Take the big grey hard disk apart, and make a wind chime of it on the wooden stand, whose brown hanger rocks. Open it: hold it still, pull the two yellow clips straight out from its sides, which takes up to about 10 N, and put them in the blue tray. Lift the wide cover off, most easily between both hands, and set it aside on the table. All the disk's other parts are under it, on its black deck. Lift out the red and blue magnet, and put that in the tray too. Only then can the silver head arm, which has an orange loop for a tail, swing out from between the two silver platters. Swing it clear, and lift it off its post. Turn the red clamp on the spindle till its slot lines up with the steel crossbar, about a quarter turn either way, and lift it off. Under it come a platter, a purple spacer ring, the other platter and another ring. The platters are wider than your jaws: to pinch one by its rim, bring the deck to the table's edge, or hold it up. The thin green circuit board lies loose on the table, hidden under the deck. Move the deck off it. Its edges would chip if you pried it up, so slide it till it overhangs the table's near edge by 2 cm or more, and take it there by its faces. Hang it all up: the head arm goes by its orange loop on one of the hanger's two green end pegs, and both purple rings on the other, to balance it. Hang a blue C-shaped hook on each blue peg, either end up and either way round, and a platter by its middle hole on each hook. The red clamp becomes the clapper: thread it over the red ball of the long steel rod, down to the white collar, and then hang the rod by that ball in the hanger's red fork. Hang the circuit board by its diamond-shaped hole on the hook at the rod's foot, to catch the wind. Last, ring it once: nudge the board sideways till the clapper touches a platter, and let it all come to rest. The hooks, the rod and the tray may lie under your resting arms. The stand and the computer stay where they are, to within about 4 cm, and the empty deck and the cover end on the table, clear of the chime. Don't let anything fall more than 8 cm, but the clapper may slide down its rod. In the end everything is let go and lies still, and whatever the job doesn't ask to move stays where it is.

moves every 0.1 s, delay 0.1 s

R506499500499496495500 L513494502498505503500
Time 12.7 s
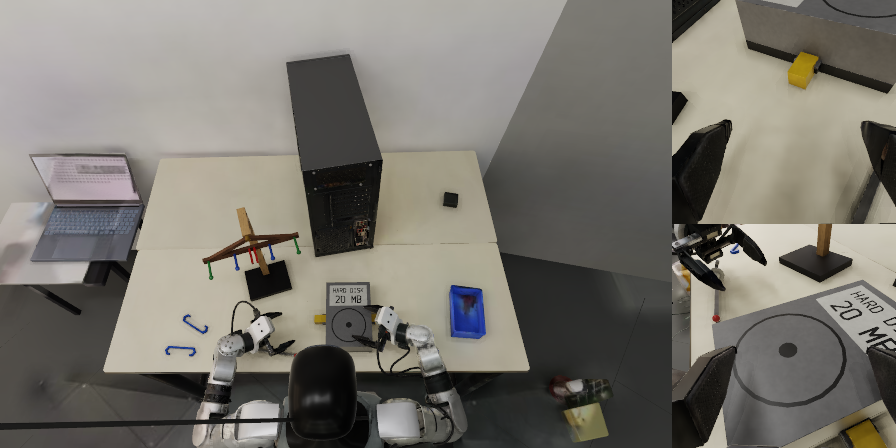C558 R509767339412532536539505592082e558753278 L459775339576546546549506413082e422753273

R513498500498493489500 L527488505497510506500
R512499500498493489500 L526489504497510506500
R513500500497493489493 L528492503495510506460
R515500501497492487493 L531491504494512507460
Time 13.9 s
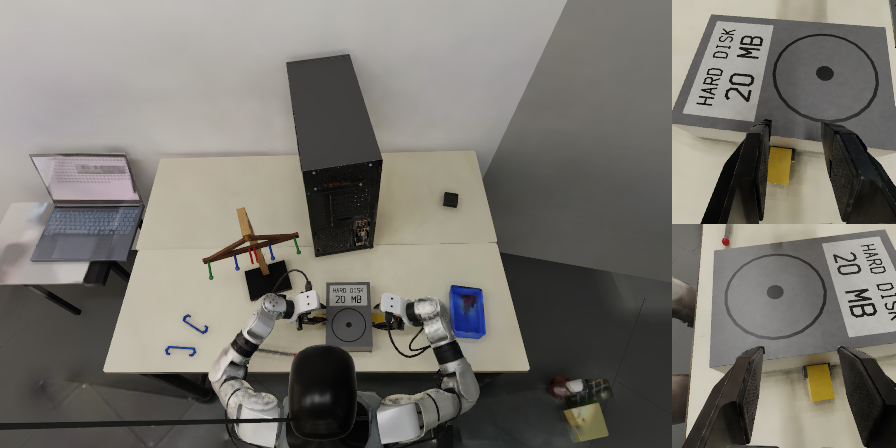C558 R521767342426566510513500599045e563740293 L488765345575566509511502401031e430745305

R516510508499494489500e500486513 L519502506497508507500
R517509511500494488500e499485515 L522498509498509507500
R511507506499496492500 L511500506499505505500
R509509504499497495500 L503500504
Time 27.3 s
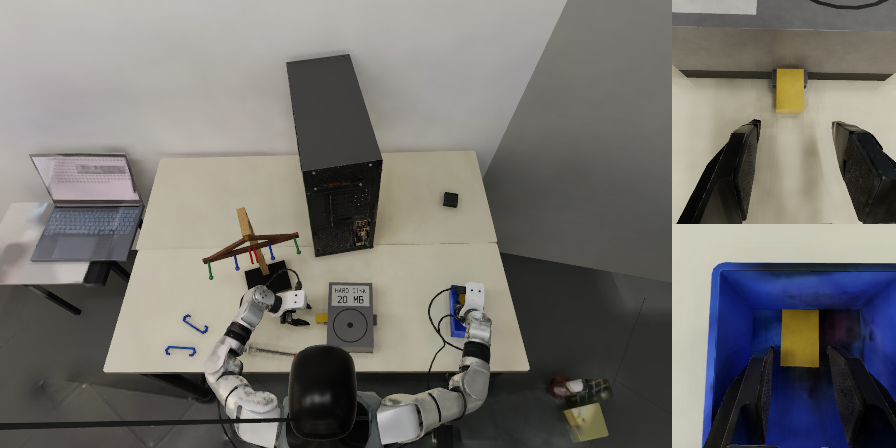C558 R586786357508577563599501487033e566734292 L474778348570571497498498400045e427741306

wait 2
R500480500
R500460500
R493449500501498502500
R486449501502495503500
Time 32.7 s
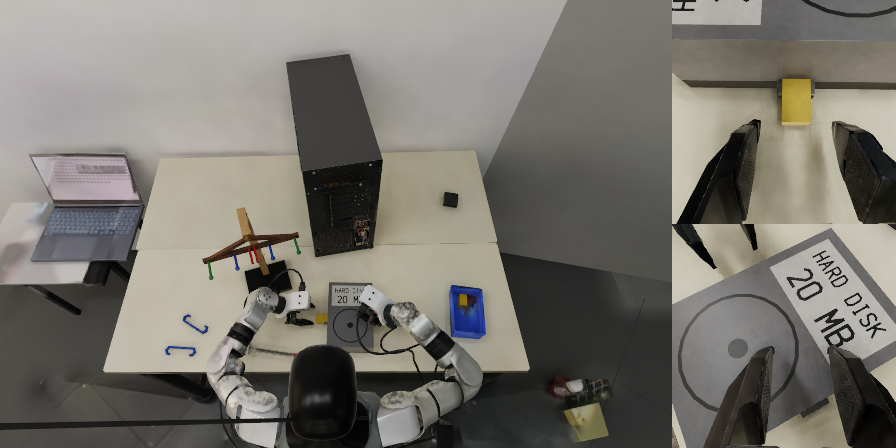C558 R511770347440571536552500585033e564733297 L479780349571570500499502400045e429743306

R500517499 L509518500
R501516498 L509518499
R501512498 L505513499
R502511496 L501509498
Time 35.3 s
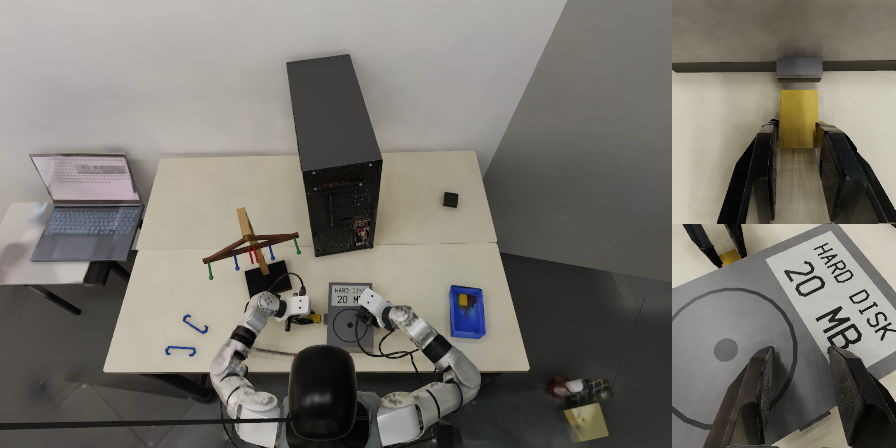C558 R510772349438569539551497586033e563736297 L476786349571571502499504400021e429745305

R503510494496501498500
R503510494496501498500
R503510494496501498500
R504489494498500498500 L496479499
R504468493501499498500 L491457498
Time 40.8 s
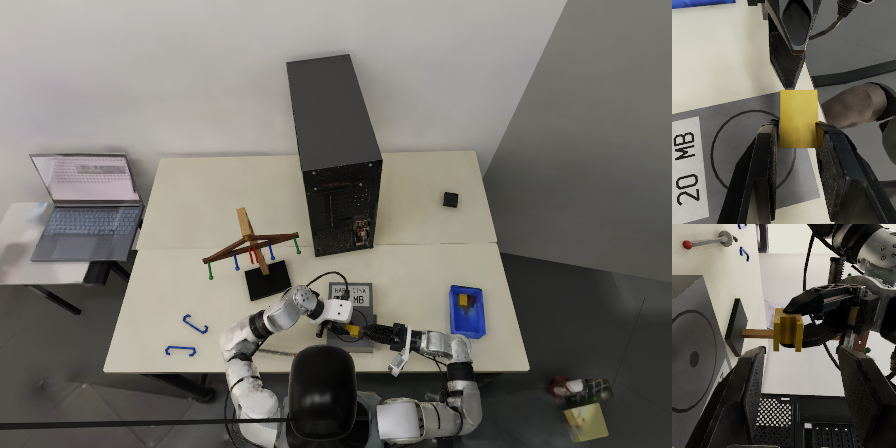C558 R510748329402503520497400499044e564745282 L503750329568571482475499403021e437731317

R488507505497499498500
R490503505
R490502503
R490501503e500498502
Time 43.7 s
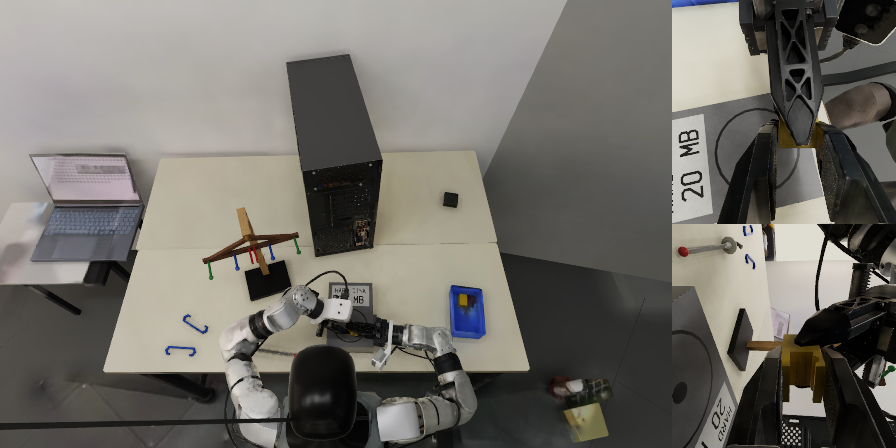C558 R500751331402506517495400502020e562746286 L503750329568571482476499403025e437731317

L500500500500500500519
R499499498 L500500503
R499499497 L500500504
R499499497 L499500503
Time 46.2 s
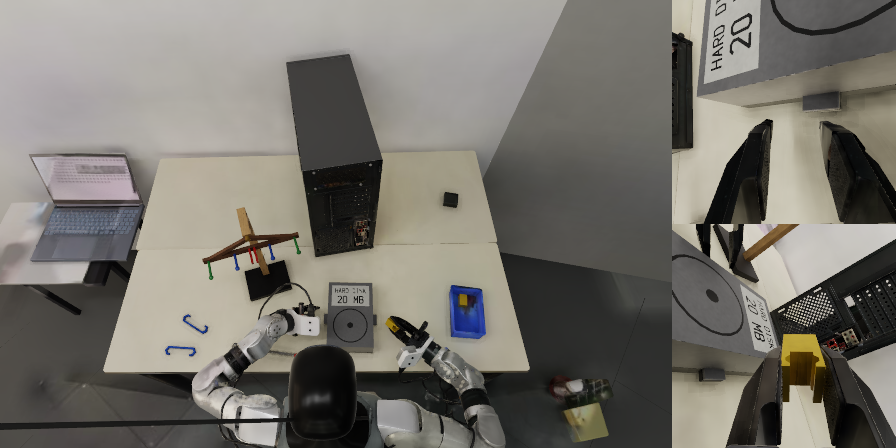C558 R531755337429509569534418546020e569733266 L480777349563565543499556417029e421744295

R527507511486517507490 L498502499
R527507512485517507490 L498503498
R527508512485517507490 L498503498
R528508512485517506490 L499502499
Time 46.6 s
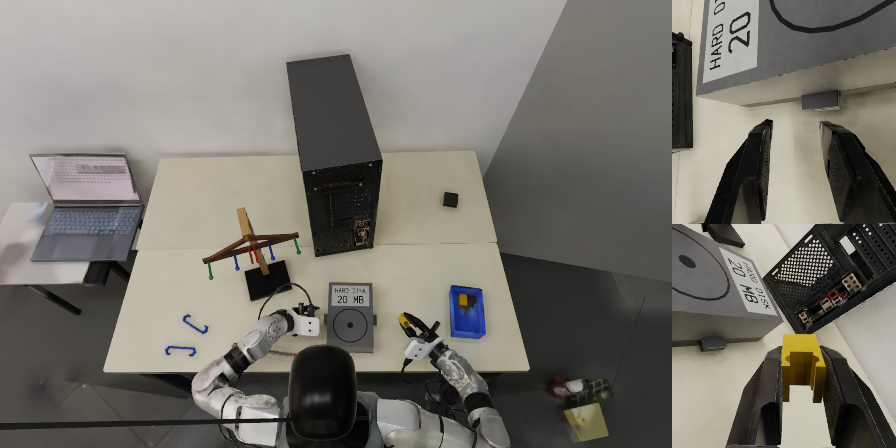C558 R540758340442517580550430551020e570729265 L480777349562565544499556417029e421744295

R528508511485517506490
R528508511485518506490
R528508510485518507490
R528508510485517507490
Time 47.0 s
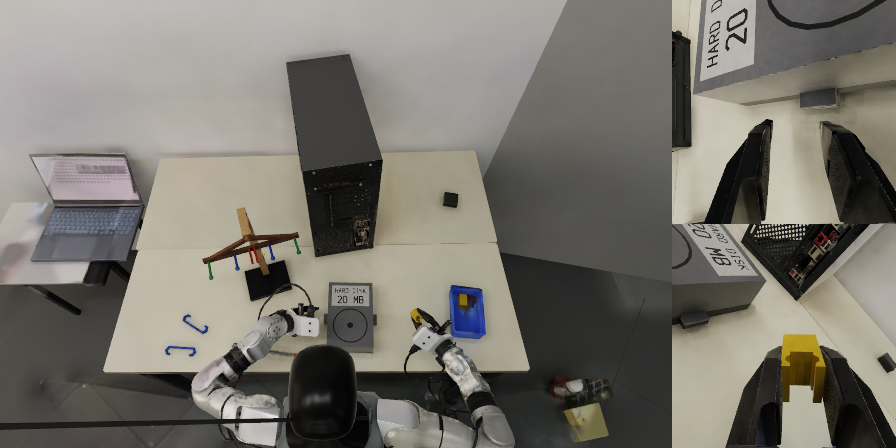C558 R549761344458529586565444551020e571725266 L480777349562565544499556417029e421744295

R528507510485517507490
R528507509485517506490
R528507508484518506490
R528506508484518506490
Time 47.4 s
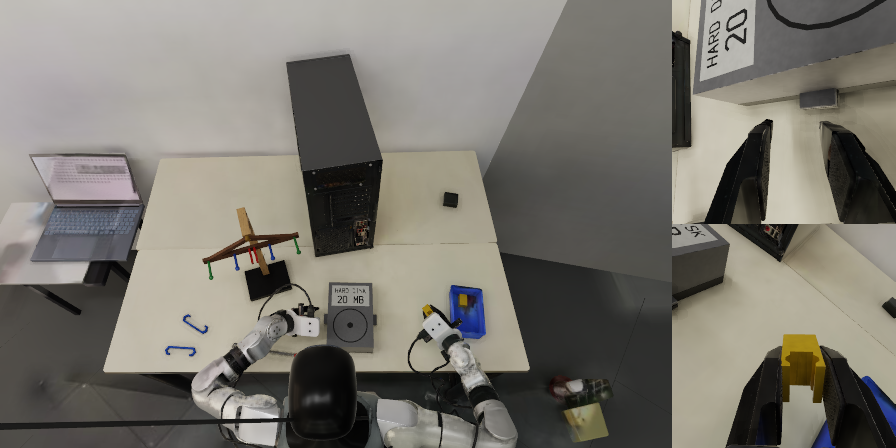C558 R558764347472542587579459545020e571721268 L480777349562565544499556417029e421744295

R528505508485517506490e500493508
R527504507485517506490e500494508
R529504507485518506490
R529504505484518506490
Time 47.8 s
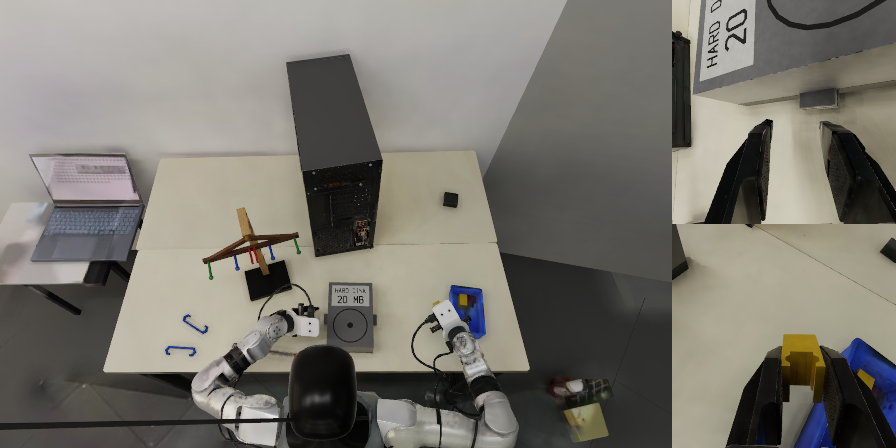C558 R565765349484555582590474535020e571717272 L480777349562565544499556417029e421744295

R529504504484518506490
R529506500483518506490
R529507499483519505490
R530508496482519505490
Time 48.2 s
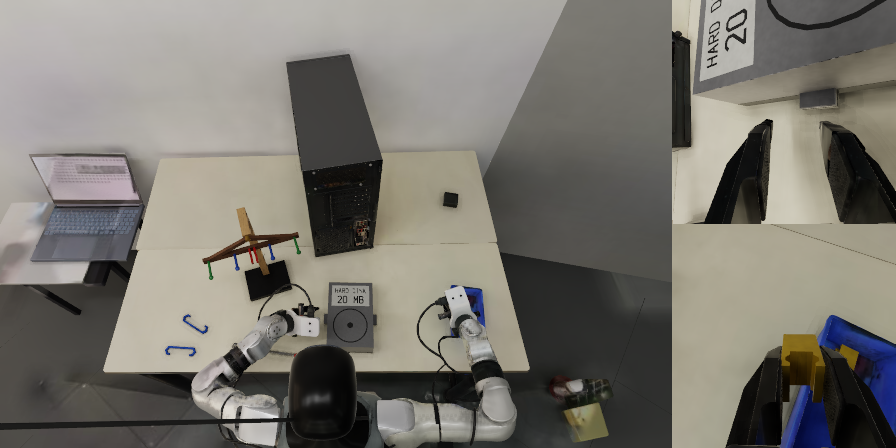C558 R572764353494567574597486521020e571716278 L480777349562565544499556417029e421744295

R530509494481519505490
R524510491485513503490
R523509489486512502490
R523505491487512500490
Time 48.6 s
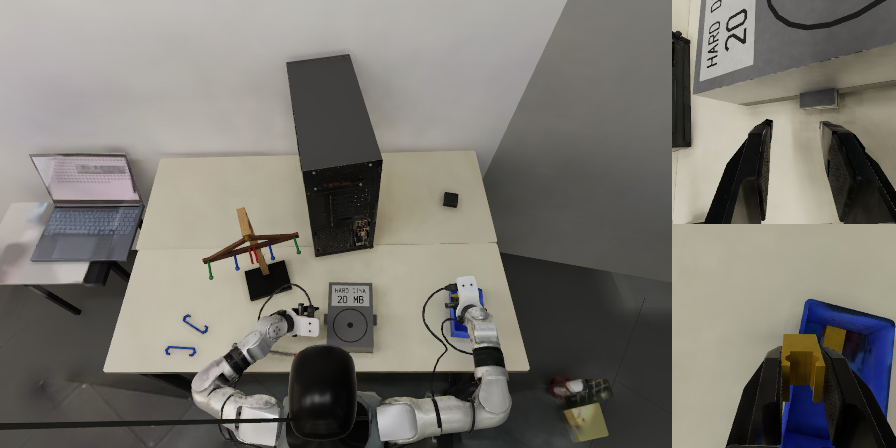C558 R577765353498577564600495508020e571718283 L480777349562565544499556417029e421744295

R522501495489512501490
R519504492491509500490
R518504492492508499490
R516501495493508500490
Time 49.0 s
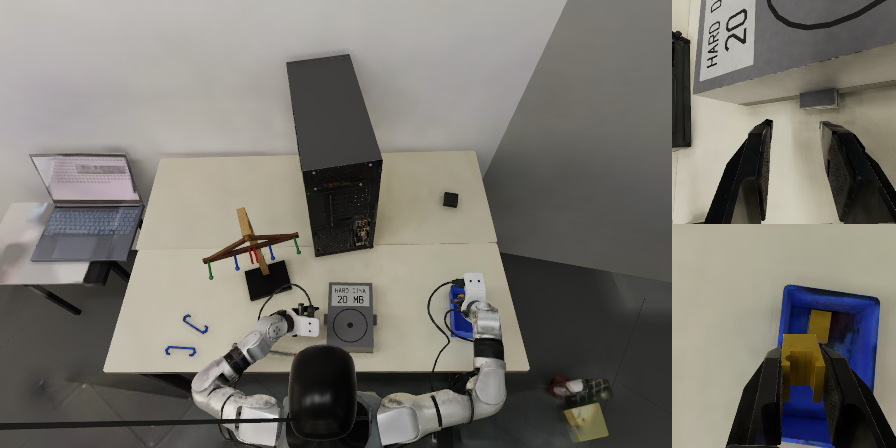C558 R581765352502584555600499498020e569719289 L480777349562565544499556417029e421744295

R516499496492509500490
R518501494491509500490
R517502493492508500490
R515503492494506499490
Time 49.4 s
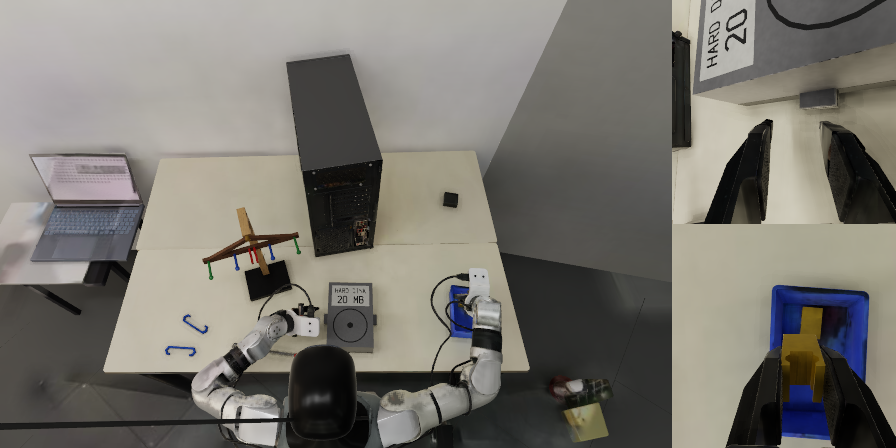C558 R583764353503587549600502491020e568719293 L480777349562565544499556417029e421744295

R512502493496504498490
R508501496498502498490
R506500498
R505500498
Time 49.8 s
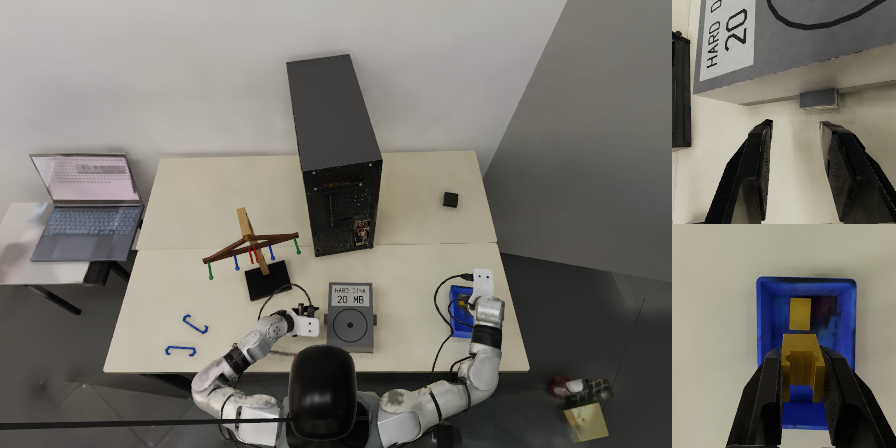C558 R585764351504589546599501488020e567719295 L480777349562565544499556417029e421744295

R505499498
R505499499
R504499499
R502499499
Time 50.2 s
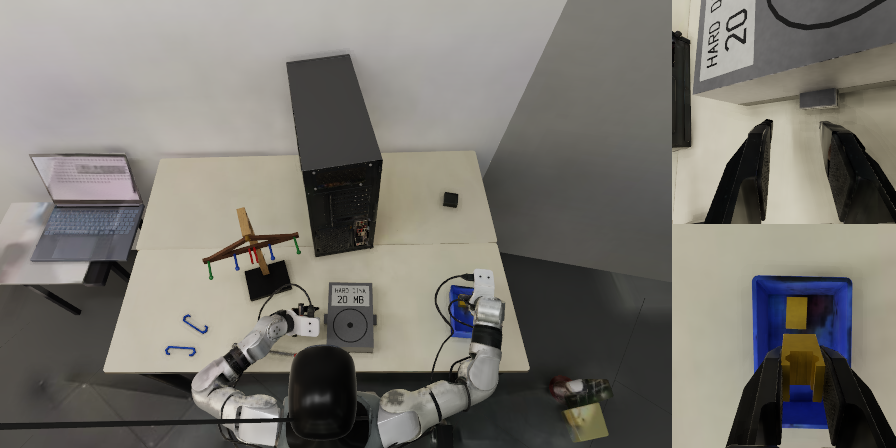C558 R586764351506589546599500487020e567719295 L480777349562565544499556417029e421744295

hold
hold
hold
hold
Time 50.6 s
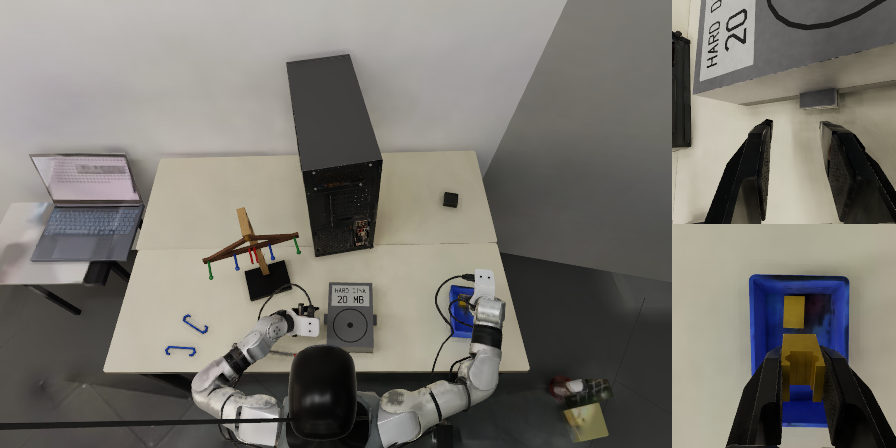C558 R586764351506589545599500488020e567720295 L480777349562565544499556417029e421744295

R501515500
R501529500501499501490
R500531503502498501490
R498526506503498501490
R499522505
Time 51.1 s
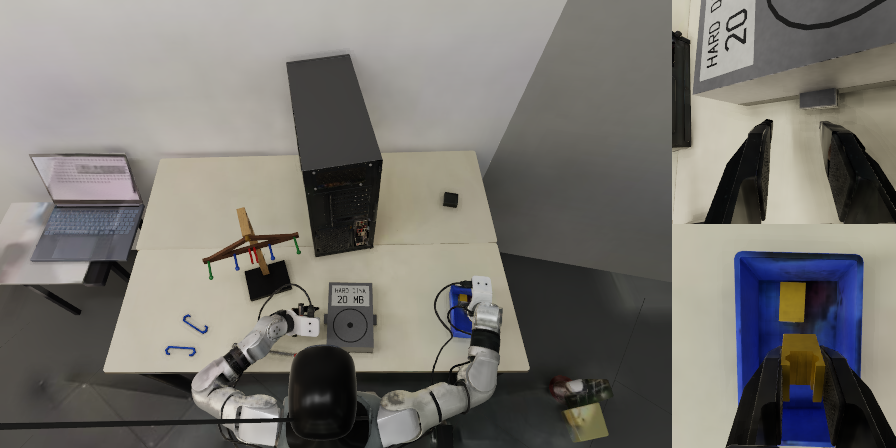C558 R586775350504589545599501489020e567724294 L480777349562565544499556417029e421744295

R500520503
R501516502
R502514501
R502510500
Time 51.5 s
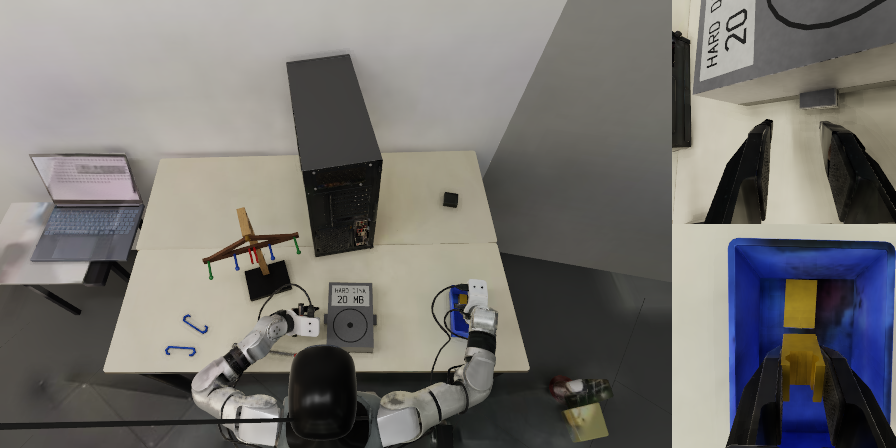C558 R586781351503588547599502489020e567727295 L480777349562565544499556417029e421744295

R502509500
R501510499
R501511499
R501510499
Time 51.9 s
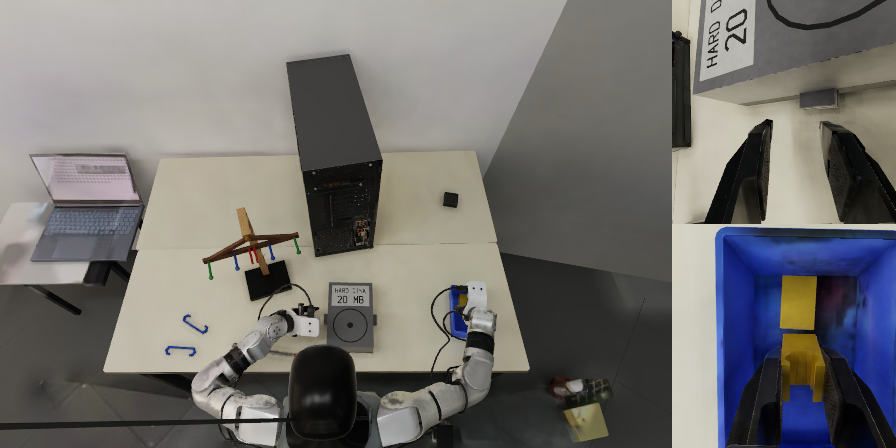C558 R586783351504588547599502489020e566729295 L480777349562565544499556417029e421744295

R501510499
R500508499
R500505499499500499514
R501503499499500499513
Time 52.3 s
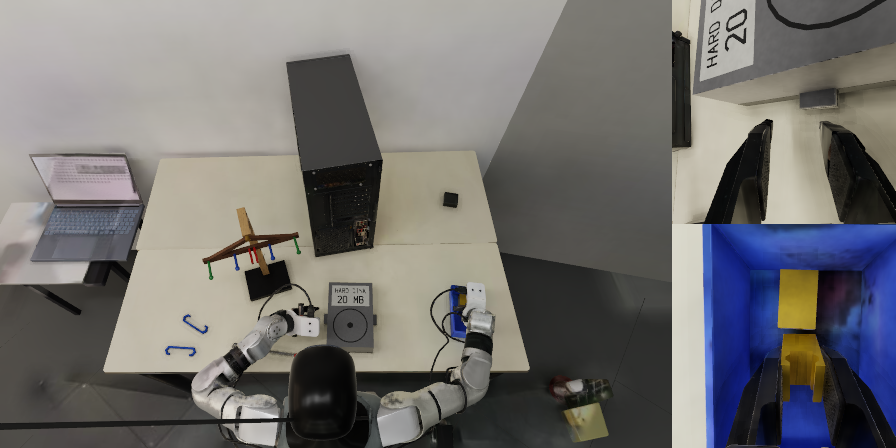C558 R586785351504588547599501489020e566730295 L480777349562565544499556417029e421744295

R500503499499500499510
R500503499
R499503499
R499502499
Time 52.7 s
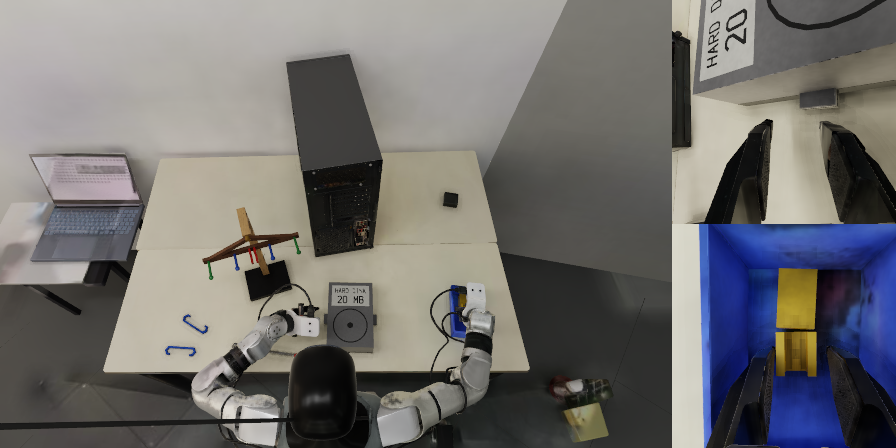C558 R586786351505588547599501489031e566730295 L480777349562565544499556417029e421744295

hold
hold
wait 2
R500481500
R500462500
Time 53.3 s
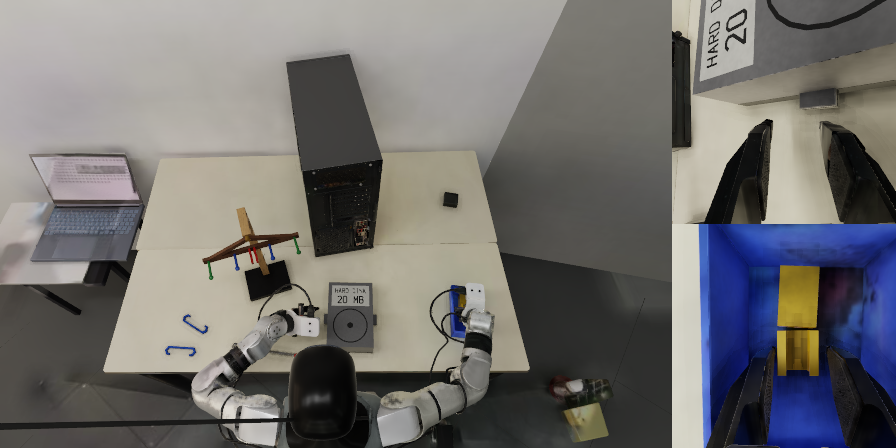C558 R587785351505589546599500489031e566728295 L480777349562565544499556417029e421744295

R496450500501498501500
R492450501502496501500
R483470500504490500500
R476487501506484499500
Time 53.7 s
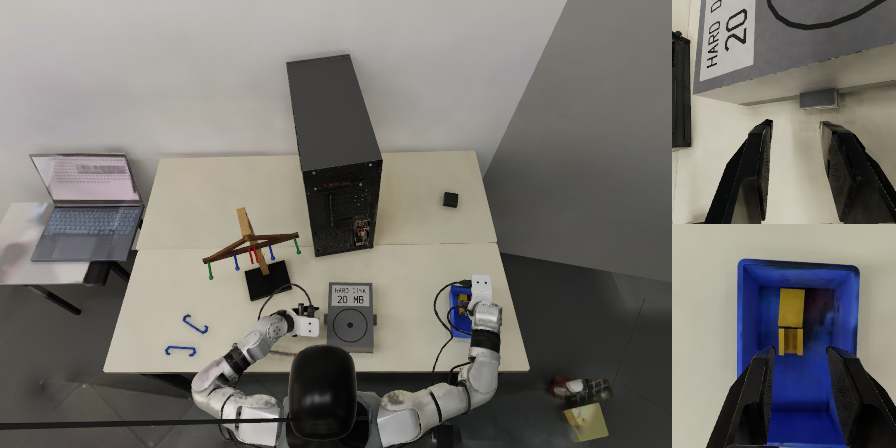C558 R586769350505588547600497494031e568722292 L480777349562565544499556417029e421744295

R471497502509480498500
R470494507511479497500
R469493509512479497500
R469492509512479497500
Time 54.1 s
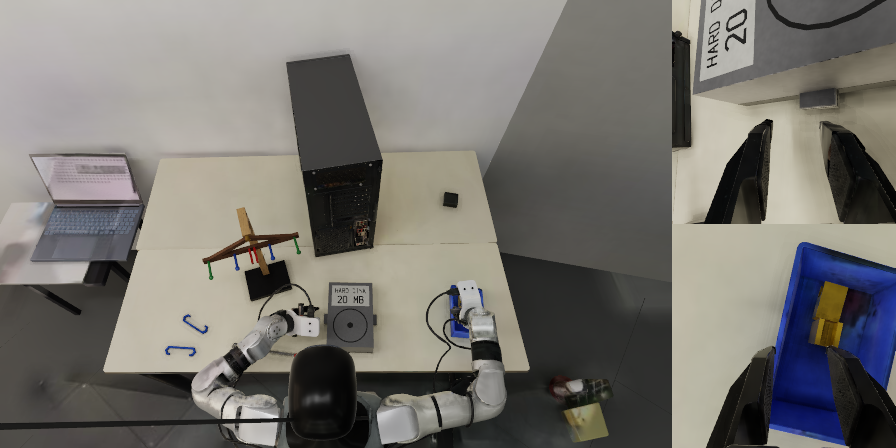C558 R578772348498586551599494514031e570720286 L480777349562565544499556417029e421744295

R471494507512479497500
R471494507512479497500
R472494507512479496500
R473493506511479495500
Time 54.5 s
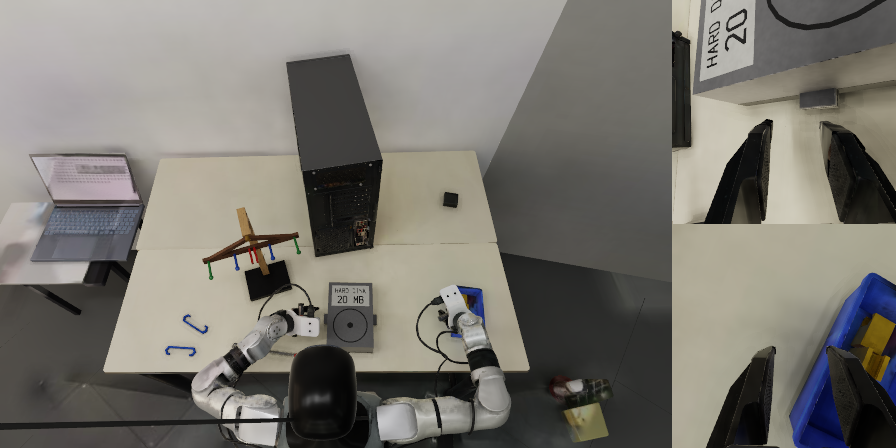C558 R569773348488581558592488537031e571719282 L480777349562565544499556417029e421744295

R473494505511478495500
R474495505510478495500
R475497503510479495500
R474500501509479495500
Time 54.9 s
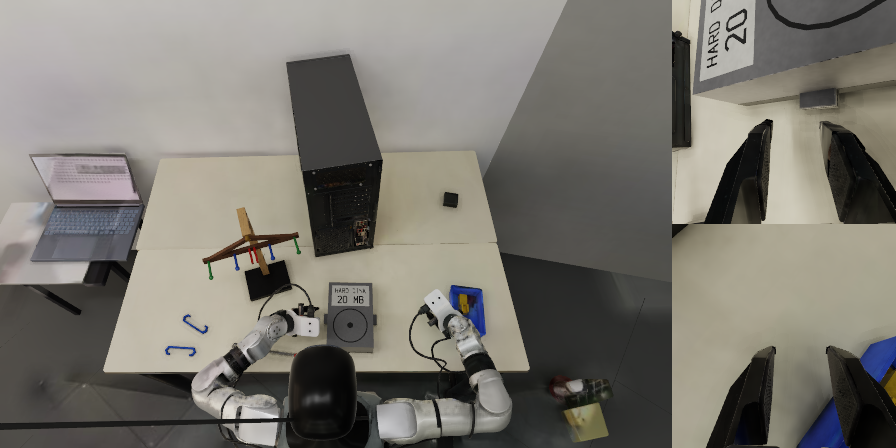C558 R559772350475574562577476559031e571719280 L480777349562565544499556417029e421744295

R474502500509479495500
R474502500509479495500
R474501500508479495500
R473501500508479495500
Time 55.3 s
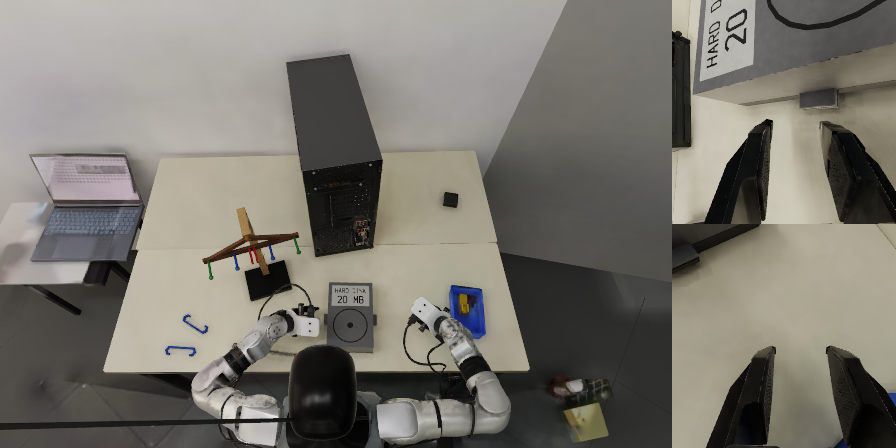C558 R550774349464570561559466573031e571722280 L480777349562565544499556417029e421744295

R474502499508479495500
R474503498508479495500
R475502499508479495500
R476502499508480495500
